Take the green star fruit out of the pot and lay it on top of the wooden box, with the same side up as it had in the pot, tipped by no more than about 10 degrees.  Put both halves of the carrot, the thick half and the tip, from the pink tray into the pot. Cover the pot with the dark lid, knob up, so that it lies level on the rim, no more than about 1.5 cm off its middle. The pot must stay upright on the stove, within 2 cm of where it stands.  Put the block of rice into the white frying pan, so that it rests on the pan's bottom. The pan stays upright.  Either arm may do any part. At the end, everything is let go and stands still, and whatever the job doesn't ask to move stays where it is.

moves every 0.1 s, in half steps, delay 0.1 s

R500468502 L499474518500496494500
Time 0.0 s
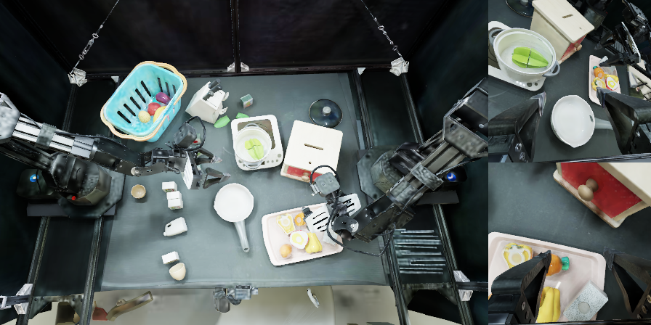C569 R550708304474579555590500543067 L488685321591541512532451419067

R498436502 L498450532499492486500
R490420504494478500500 L493418570499482478500
R482420503490456500500 L485400597501474474500
R478428509486442497500 L475400615501468472500
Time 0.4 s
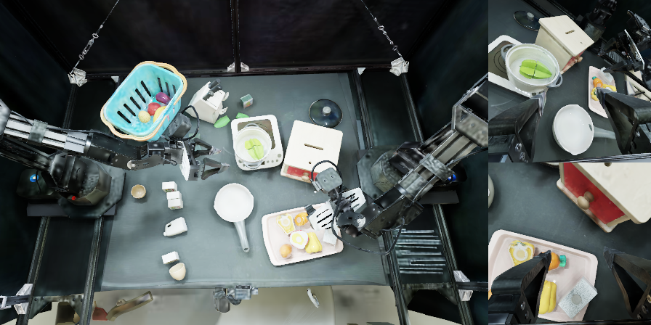C569 R550699304471580552585497552067 L487677328592534517534448421067

R477438515488436495500 L468402619503466474500
R479446517488436495500 L458408622503464476500
R479450517488438495500 L452412622505464476500
R477460519490442494500 L442418621507464478500
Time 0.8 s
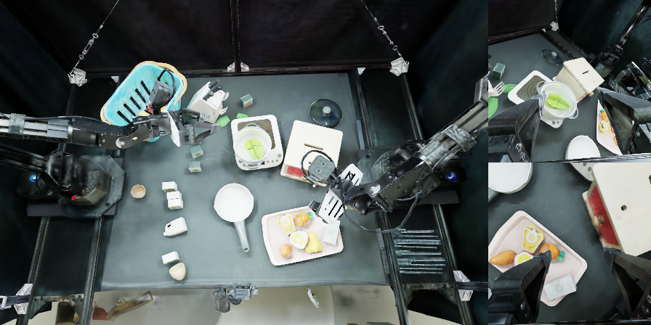C569 R546689306457585531556497583067 L481662349591522536542444429067

R473468523490446494500 L436420621507464478500
R469480523490450494500 L426424619509462480500
R463482524490452496500 L418432618509460484500
R461484524492452498500 L413438612509460486500
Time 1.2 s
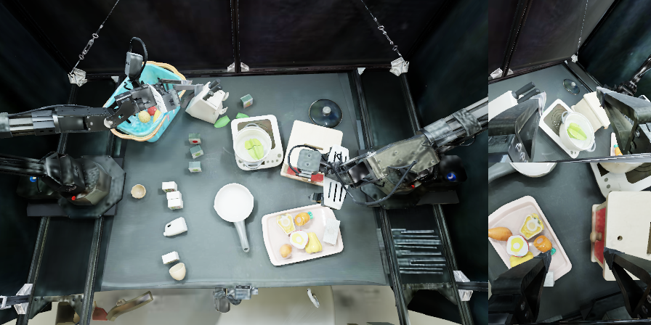C569 R542686310456589512521497598067 L469652370582511557551441437067

R459486524492452498500 L407440610509460486500
R457486524494450496500 L411450596508464490500
R457486526494450494500 L420454582508468492500
R455488530496444492500 L443464557506476492500
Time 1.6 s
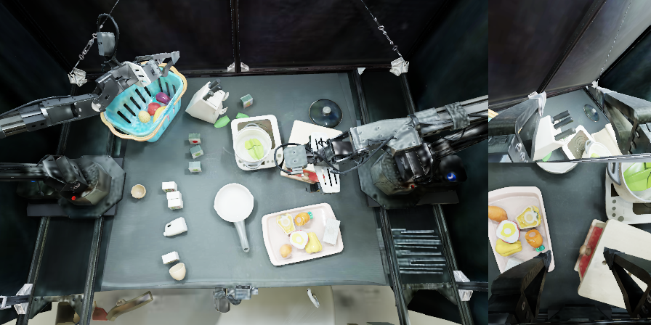C569 R537686315460592496485498599067 L453646388567506574562440449067

R454488534496440492500 L460470542504484494500
R452488536498436492500 L479472525504490496500
R452488538500436492500 L491476514504496496500
R452488538502436494495 L500476506504498496500
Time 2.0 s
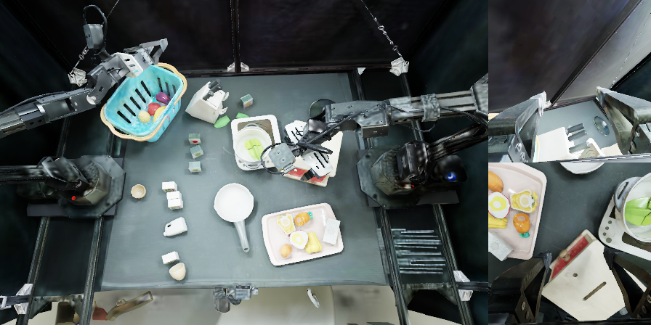C569 R531686321472594482446500584067 L446645395560505580566440455067

R450488538504434494495 L500476506504498496500
R452488540506434496500 L500476506506498496500
R454490540508434496500 L502476504506500496500
R452490542508432498500 L500482502
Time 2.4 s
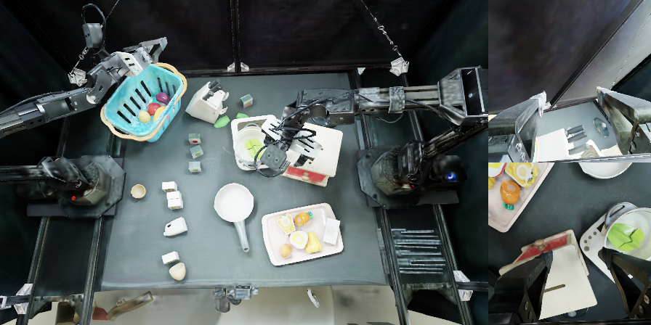C569 R525687327487597477415501552063 L446643395559504580566440454067

R454492542510432498500 L500488502
R454496544510432500500 L498494502
R456496544512432503500
R456498544512432505500
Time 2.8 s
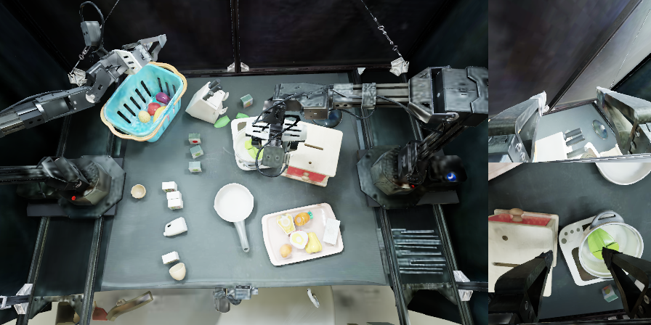C569 R519688334500598481400502509063 L446642395559502580565440453067

R456500544512434507500
R469494531508460506500
R481490515502486504500
R488486505
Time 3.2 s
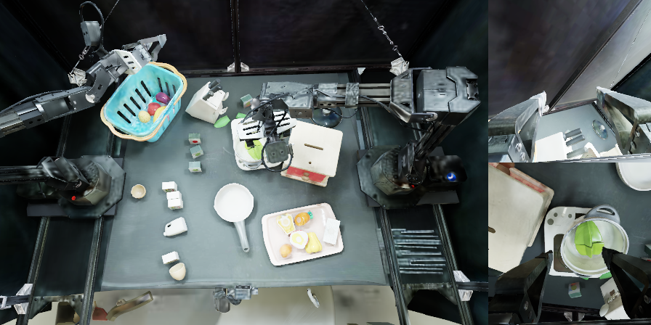C569 R515690340505599488403502475063 L446642395559502580565440453067

R490484506
R492486504
R490484504500500506500
R496490502
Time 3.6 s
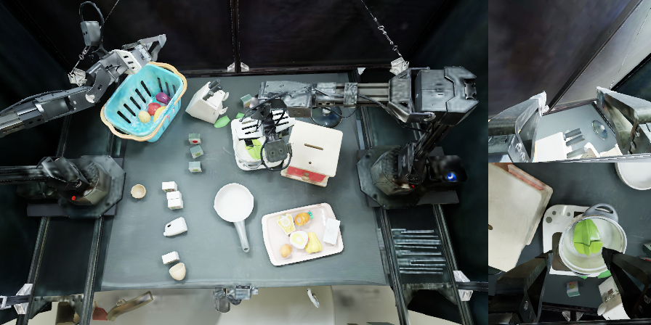C569 R514690340505599488403502474063 L446642395559502580565440453067

R496492500
R496492500
R498494500
R500494500
R500494500
R500496500
hold
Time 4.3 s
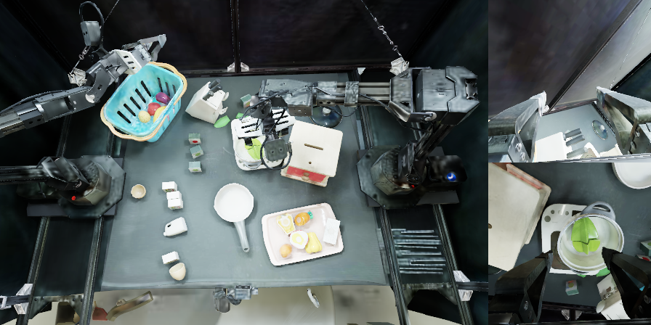C569 R514689340504599487403500474063 L446642395559502580565440453067

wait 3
R491506512504482500500
R483510521506464502500
R481512521506464502500
R485516519504474500500
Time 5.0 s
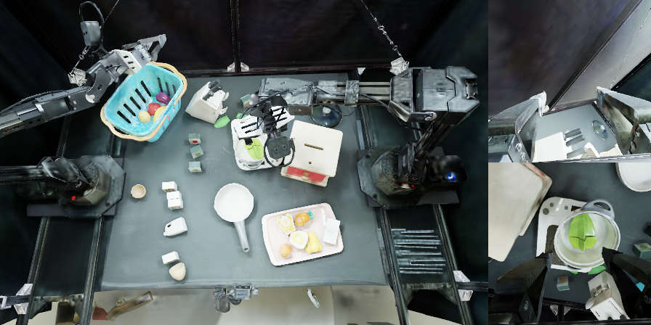C569 R512688343503600491409499458063 L446641395559502580565440453067

R490516510502486498500
R496514506
R498512502
R500512502
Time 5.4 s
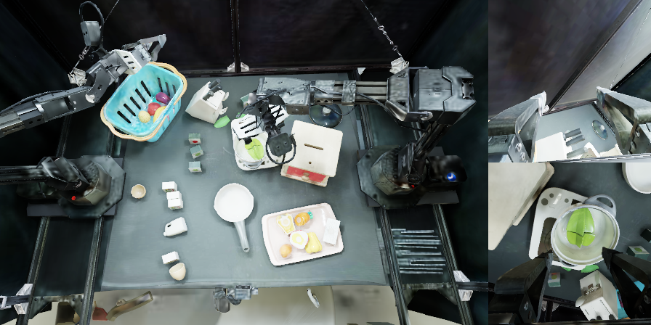C569 R511689344503600492412499453063 L446642395559502580565440453067

R500512502
R500512500
R500508502
R498506500
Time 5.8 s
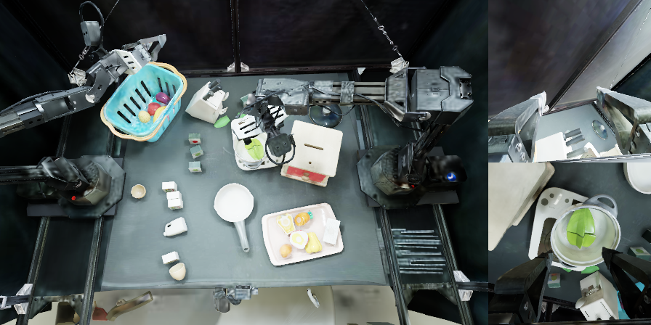C569 R511690344504600492412500453063 L446642395559502580565440453067

hold
hold
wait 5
R490524494500492500500
R480548489500484500500
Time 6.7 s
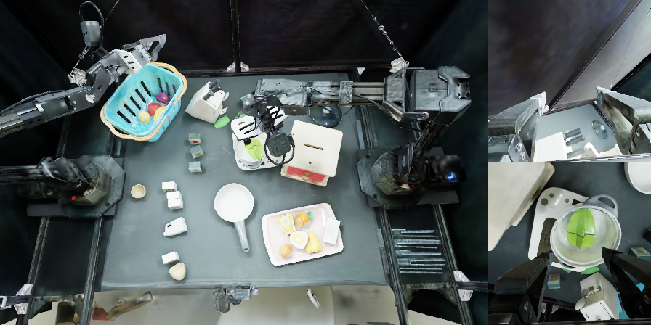C569 R510691344504600492412500452063 L446642395559502580565440453067

R484562489500486500500
R494566490500492498500
R504556490
R506548490
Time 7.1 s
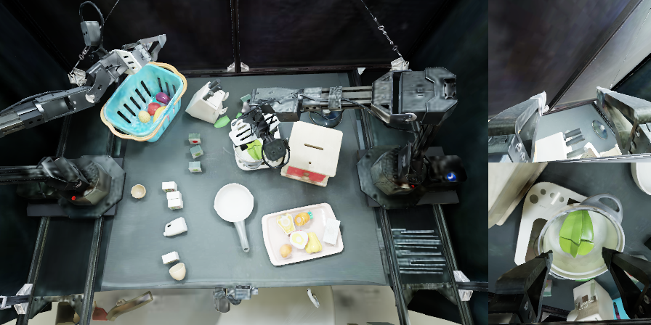C569 R507701344504600493415499448063 L446642395559502580565440453067

R506532490
R506524490
R508518490
R508512492
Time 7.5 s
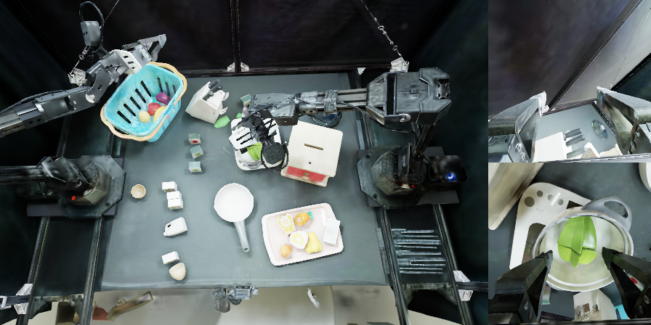C569 R507704344504600493415499448063 L446642395559502580565440453067

R506508490
R506508490
R508508490
R506506492
R504504492
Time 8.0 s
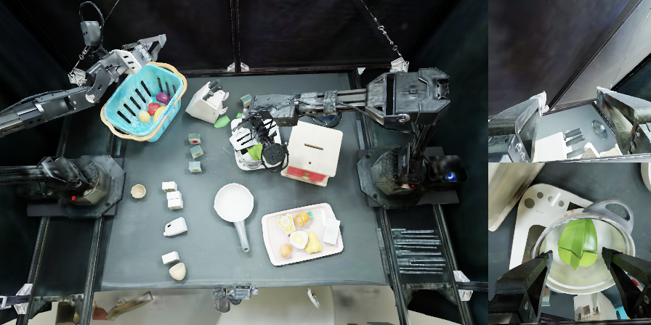C569 R508705344504600493415500447063 L446642395559502580565440453067

R504502496
R504504498
hold
hold
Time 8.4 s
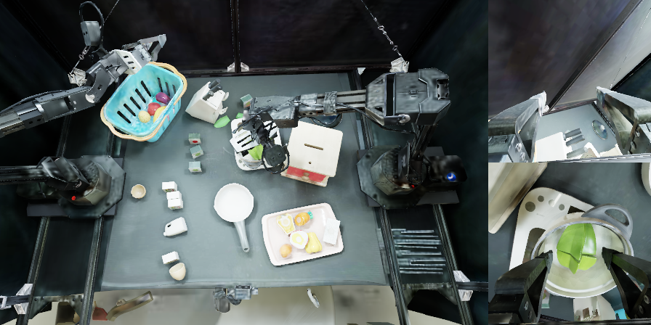C569 R508706343505600493415500447063 L446642395559502580565440453067

hold
R500498502500500500460
R500500500500502500460
R500498500500500500460
R500498500500500500460
